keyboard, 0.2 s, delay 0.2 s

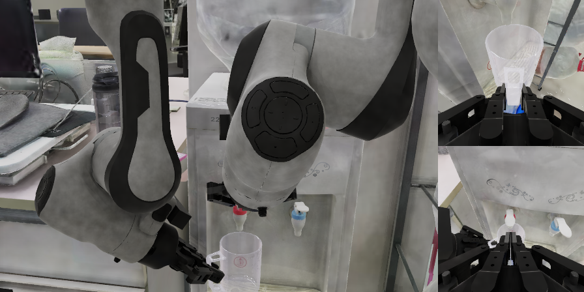R 43 319 609, -3 64 77, 100 0 4, 1. L -15 486 666, 70 64 32, 42 0 -91, 17. Camera 399, 0 35 94, 100 0 0

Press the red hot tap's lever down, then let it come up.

R> a4 w22 x1 L> x17
